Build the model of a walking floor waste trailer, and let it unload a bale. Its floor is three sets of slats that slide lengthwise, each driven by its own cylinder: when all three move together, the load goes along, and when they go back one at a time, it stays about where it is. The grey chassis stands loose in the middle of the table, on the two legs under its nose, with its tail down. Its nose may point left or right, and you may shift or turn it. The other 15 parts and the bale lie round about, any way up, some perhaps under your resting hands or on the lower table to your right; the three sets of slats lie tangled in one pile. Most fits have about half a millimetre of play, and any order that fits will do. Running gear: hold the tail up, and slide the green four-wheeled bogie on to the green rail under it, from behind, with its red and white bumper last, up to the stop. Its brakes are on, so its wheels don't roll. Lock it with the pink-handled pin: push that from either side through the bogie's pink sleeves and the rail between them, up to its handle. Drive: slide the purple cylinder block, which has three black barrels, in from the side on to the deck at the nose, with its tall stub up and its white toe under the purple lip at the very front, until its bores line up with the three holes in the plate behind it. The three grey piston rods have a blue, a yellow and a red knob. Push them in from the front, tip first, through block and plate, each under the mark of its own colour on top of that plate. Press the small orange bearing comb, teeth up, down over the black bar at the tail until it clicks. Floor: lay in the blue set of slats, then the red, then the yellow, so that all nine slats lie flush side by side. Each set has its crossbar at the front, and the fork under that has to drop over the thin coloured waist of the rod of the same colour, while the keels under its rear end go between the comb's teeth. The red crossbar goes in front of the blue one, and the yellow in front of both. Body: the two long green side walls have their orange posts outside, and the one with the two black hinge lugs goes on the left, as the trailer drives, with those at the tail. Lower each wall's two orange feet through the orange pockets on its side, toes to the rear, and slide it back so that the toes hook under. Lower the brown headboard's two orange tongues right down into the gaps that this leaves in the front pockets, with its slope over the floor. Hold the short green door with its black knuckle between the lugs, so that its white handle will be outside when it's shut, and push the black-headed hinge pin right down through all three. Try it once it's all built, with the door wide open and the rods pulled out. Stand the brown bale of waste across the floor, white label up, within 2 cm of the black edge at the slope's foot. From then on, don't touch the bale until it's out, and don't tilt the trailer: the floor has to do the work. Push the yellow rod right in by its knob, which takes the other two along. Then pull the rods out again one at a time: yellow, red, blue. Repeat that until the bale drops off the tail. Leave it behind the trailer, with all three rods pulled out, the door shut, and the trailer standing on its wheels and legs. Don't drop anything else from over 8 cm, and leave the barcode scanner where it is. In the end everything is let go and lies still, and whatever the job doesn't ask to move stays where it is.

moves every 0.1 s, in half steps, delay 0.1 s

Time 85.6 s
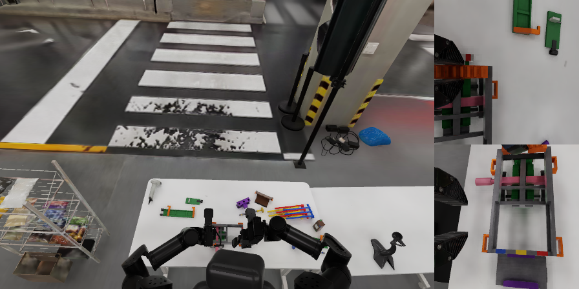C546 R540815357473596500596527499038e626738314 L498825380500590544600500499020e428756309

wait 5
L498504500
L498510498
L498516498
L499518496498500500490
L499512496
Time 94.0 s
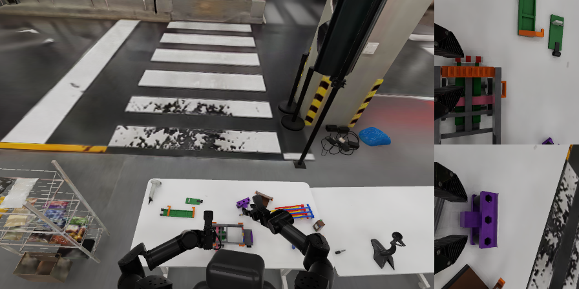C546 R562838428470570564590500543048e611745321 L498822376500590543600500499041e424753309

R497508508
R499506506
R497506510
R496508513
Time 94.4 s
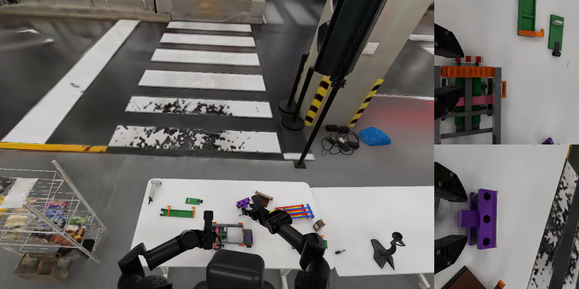C546 R562840429470570564590500543048e607746323 L498822376500590543600500499041e424753309

R496508513
R499504510
R501500506
R501498504
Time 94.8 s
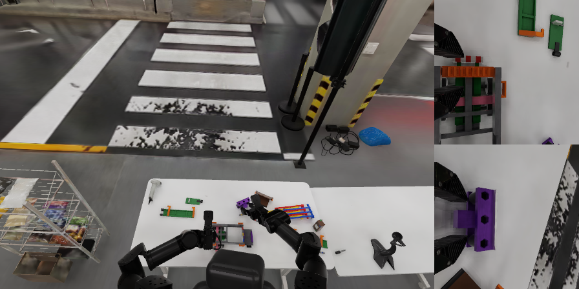C546 R561841431470570564590500543048e604747324 L498822376500590543600500499041e424753309

hold
hold
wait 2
R500498500500500500460
R500500500500500500460
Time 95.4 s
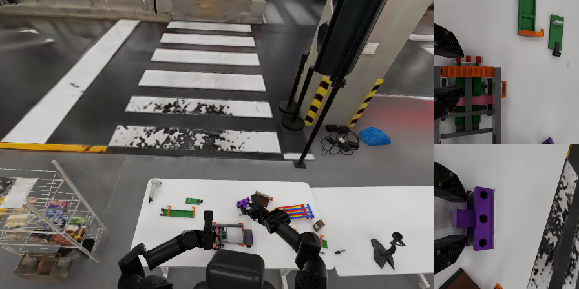C546 R561841431470570565590500543044e604747324 L498822376500590543600500499041e424753309

R500500500500500500461
R502500500500500500476
R502500500500500500475
R502500500500500500475
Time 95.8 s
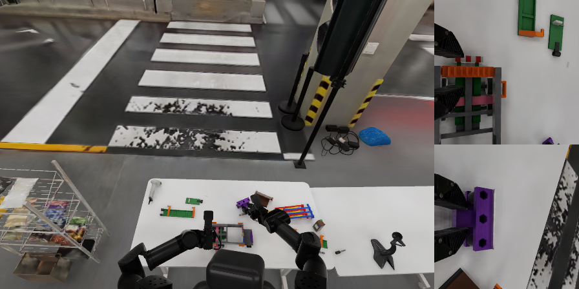C546 R561841431470570565590500543026e605746324 L498822376500590543600500499041e424753309

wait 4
R502474498498502500490
R502446498
R497424490493510509490
R489420479486518516490
R489434467480522517490
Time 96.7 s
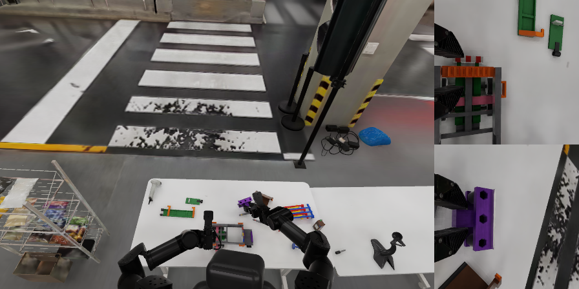C546 R562833428472573562593505537026e612743322 L498822376500590543600500499041e424753309

R489442465478522517490
R491450463478522517490
R495452464478524517490
R495458462478524517490
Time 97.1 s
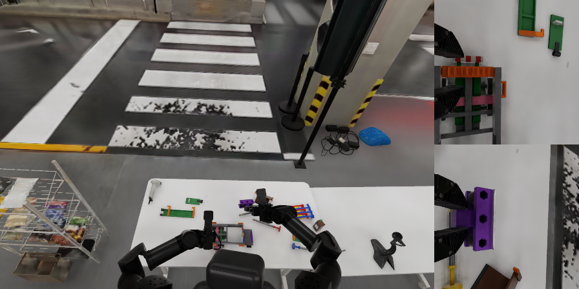C546 R562823420473580553596520518026e618740320 L498822376500590543600500499041e424753309

R497464462478524517490
R497472462476524517490e509514479
R497478462476526517490e505516479
R493482463478526519490
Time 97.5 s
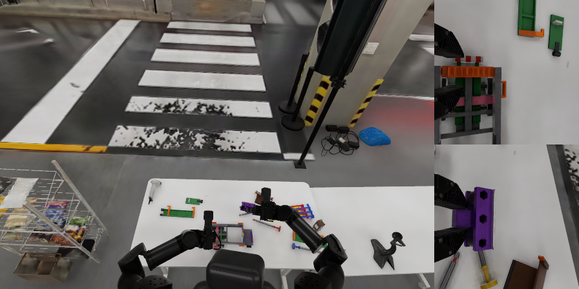C546 R562817411473586544595532496026e621740316 L498822376500590543600500499041e424753309

R495486460478524519490
R501488460476524517490
R499486460476526517490
R497486460476526517490
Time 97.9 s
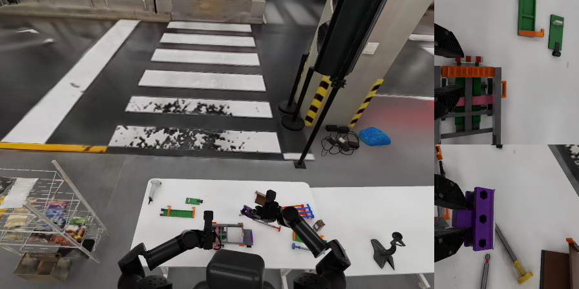C546 R561815402469589534587541473026e623742312 L498822376500590543600500499041e424753309

R497488460476524517490
R497488460478524517490
R499488460478526515490
R498488458476524515490
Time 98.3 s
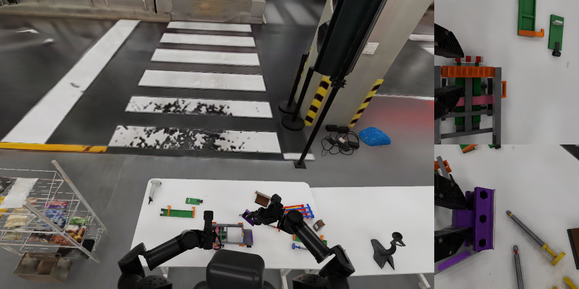C546 R561813393464590524575544450026e626744307 L498822376500590543600500499041e424753309

R496486458476524517490
R499486460476526517490
R498488458476524517490e507514465
R496488458476524517490e505514463
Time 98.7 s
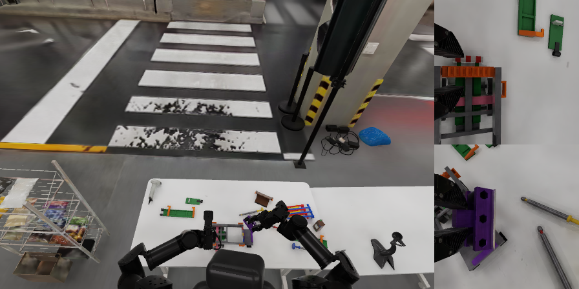C546 R561812385457589515559540430026e628745301 L498822376500590543600500499041e424753309

R494488458476526517490
R494490458476524517490
R498492458478524515490
R498498458476524515490
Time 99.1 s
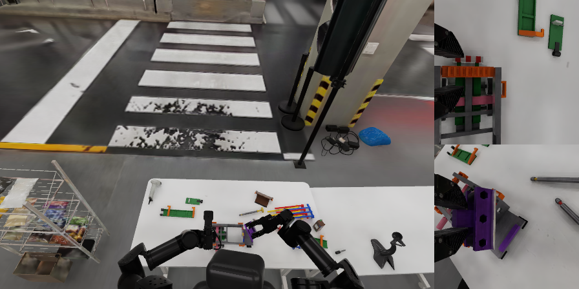C546 R560810376448585508540532414026e630747294 L498822376500590543600500499041e424753309

R498502456476524517490e492524455
R498510458476526517490e483534448
R494514458476526519490
R496518458476526517490
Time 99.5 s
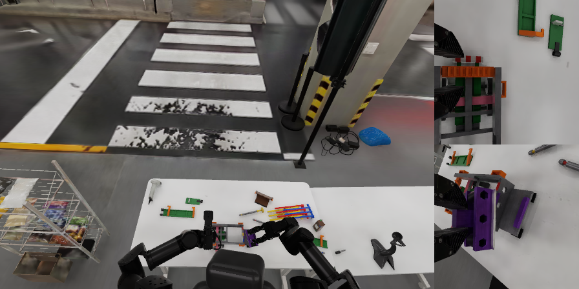C546 R560812367440580503521520404026e629751285 L498822376500590543600500499041e424753309

R498522458476526517490e471536447
R495526460478522515490e457544447
R496528468482520515490
R501522480487516510490
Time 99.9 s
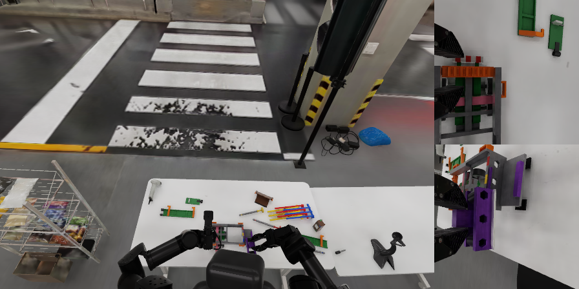C546 R560817359432573501504505400026e624757276 L498822376500590543600500499041e424753309

R501522490493510505490e467526480
R496520499e462528489
R494516503
R501512504
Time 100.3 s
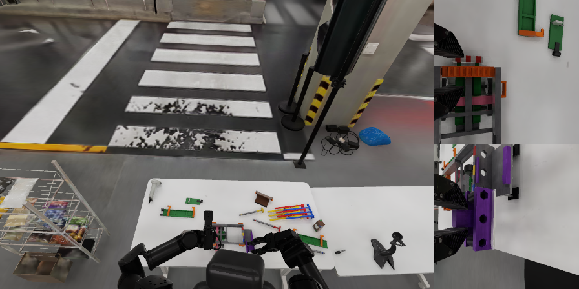C546 R559822357430572501498500400026e619761272 L498822376500590543600500499041e424753309

R499512504
R496512503e480514501
R494512503e478514499
R496506503
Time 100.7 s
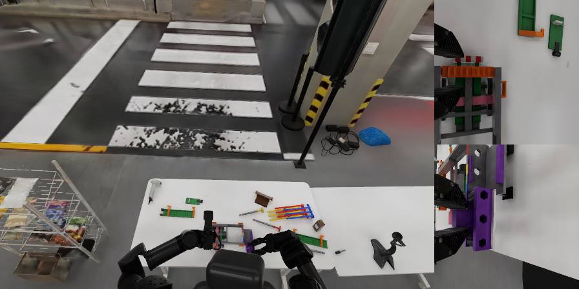C546 R560825357430572502498500400026e617762272 L498822376500590543600500499041e424753309

hold
R499498504
R498498502
R498496502
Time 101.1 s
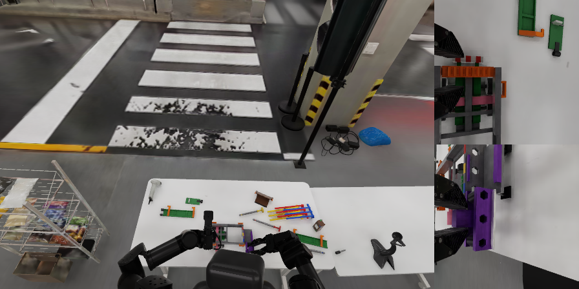C546 R560826357430572502498500400026e616763272 L498822376500590543600500499041e424753309

R498496502
hold
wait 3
R496504503
R495510505502498500490
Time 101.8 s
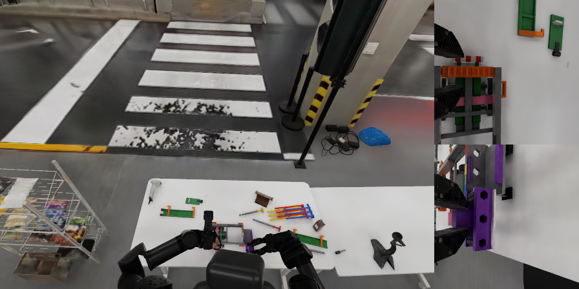C546 R559825357430571502498500400026e616763272 L498822376500590543600500499041e424753309

R495512505
R497512505
R497512506
R499510506
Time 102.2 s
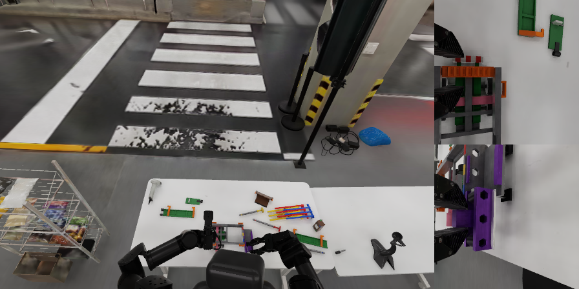C546 R558827358430571502499501400026e615763273 L498822376500590543600500499041e424753309

R500506502
R500504500
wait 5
R500502500
hold
hold
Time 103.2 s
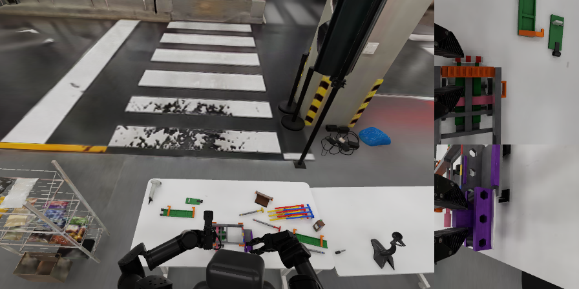C546 R558828358430571502498501400026e614764274 L498822376500590543600500499041e424753309

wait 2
R499500504
R497500506
R498500512
R500500518
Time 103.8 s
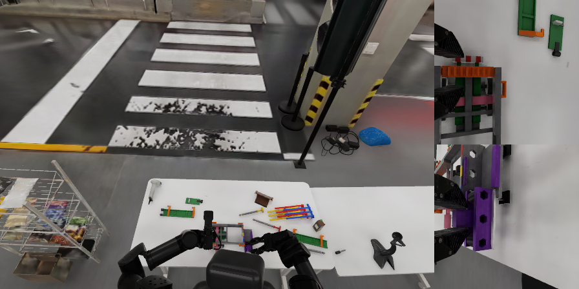C546 R558828359430571502498501400026e614764275 L498822376500590543600500499041e424753309

R500500514
R500500512
R500500512
R500500514
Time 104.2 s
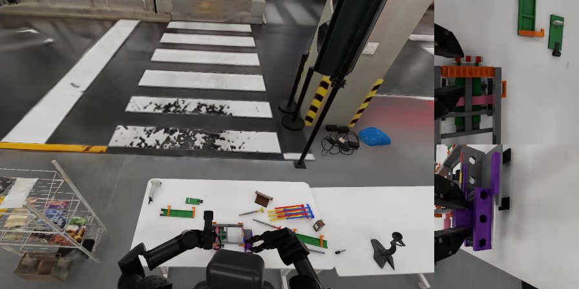C546 R558828362430571502498501400026e613764278 L498822376500590543600500499041e424753309

R502500514
R502500514
R502500514
R499500508
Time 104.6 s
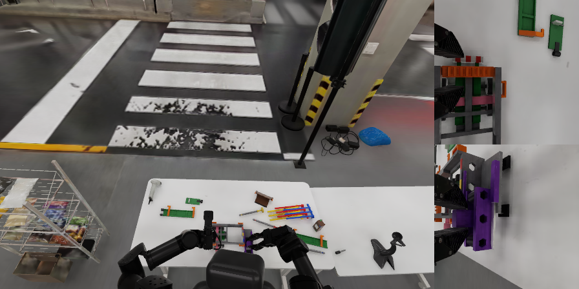C546 R558828365430571502498501400026e613764280 L498822376500590543600500499041e424753309

hold
hold
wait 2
R500500500502500500514
R500500502502500500509
